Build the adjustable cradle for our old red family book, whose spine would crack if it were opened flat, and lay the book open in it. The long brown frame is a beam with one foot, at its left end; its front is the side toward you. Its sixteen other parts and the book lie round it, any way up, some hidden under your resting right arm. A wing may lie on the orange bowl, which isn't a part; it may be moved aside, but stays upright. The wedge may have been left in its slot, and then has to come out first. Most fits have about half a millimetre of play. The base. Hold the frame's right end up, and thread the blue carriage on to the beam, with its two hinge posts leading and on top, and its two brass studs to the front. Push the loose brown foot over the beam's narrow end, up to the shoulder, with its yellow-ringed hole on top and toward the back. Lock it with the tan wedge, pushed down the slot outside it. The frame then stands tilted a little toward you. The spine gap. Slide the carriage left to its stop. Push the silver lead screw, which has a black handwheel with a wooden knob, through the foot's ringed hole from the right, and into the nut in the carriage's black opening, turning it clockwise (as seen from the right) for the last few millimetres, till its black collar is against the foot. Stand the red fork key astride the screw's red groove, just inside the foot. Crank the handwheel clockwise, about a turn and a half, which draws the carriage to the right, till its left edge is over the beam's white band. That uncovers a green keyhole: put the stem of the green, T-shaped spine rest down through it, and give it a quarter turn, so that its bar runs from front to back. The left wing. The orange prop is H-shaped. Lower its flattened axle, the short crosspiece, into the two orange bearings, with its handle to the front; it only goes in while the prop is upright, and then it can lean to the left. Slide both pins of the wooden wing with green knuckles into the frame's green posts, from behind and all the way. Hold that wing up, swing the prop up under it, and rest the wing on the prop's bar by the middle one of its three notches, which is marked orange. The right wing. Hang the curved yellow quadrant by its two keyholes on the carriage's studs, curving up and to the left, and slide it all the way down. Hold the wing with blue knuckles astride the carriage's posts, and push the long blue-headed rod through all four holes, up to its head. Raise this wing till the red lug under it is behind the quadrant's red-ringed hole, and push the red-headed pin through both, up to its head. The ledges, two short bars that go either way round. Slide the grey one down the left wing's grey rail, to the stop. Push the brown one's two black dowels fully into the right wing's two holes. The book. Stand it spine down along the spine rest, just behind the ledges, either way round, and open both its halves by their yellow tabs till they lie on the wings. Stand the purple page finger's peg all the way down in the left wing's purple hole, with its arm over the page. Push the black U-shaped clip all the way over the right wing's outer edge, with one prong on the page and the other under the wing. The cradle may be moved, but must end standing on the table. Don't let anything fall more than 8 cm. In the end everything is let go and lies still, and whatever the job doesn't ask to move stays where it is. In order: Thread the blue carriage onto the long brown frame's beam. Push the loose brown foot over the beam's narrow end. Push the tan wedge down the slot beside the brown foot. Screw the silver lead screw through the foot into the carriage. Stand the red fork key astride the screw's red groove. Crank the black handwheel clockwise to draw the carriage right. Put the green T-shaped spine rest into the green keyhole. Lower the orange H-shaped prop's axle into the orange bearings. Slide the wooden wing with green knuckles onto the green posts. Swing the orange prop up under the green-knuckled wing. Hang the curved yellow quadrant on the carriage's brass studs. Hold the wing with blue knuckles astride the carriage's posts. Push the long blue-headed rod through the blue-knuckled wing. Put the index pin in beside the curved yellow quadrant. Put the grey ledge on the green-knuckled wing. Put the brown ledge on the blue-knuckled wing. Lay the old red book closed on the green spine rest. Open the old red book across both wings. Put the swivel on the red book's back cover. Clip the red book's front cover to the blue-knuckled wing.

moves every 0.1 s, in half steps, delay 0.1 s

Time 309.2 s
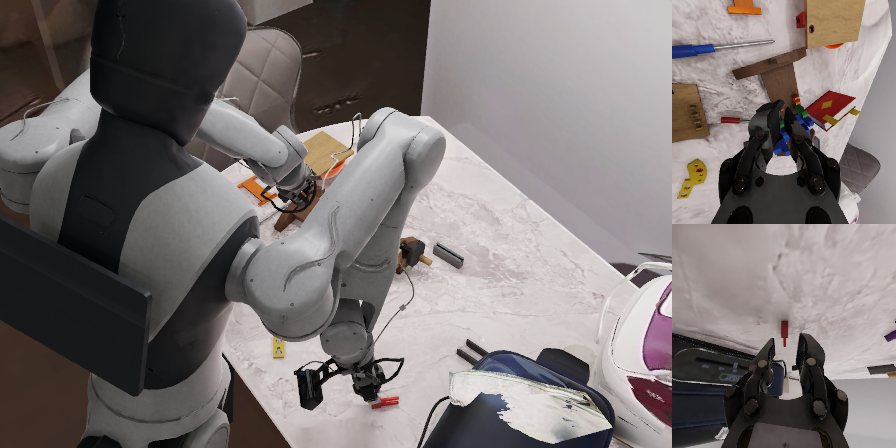C546 R518844468525597503485501599031e525712496 L483821583517586548573456553000e403733569

hold
hold
hold
hold
hold
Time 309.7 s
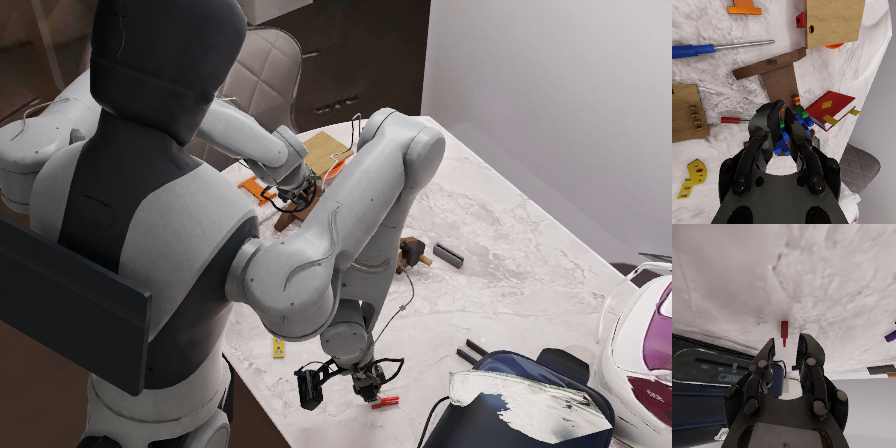C546 R518844469525597503485501599031e525713497 L483821583517586548573456553000e403733569

R502512498500498498500
R502522498
R500524496
R502518498
R504516500
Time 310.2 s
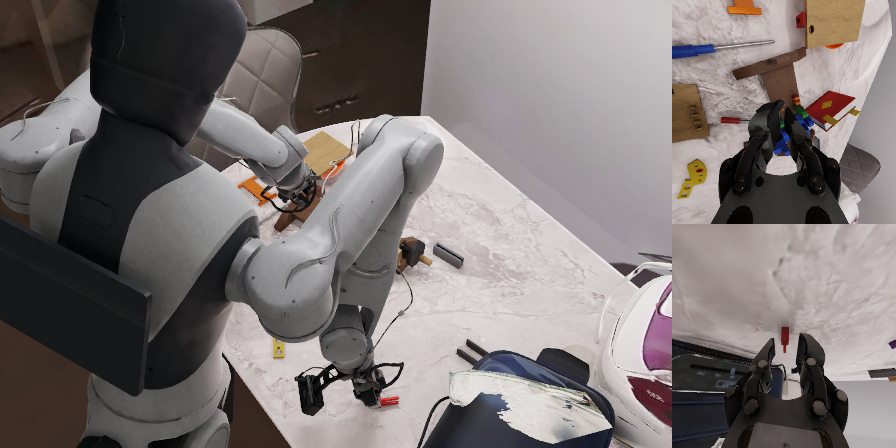C546 R519847468526597503484501599031e525717498 L483821583517586548573456553000e403733569

R504514500
R502512500
R502512498
R504512500
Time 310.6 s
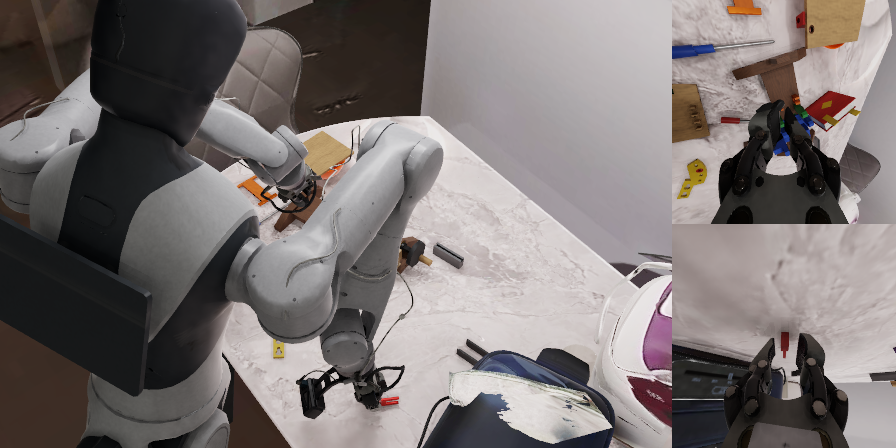C546 R519850469526596503483501599031e525720498 L483821583517586548573456553000e403733569

R502508498
hold
hold
hold
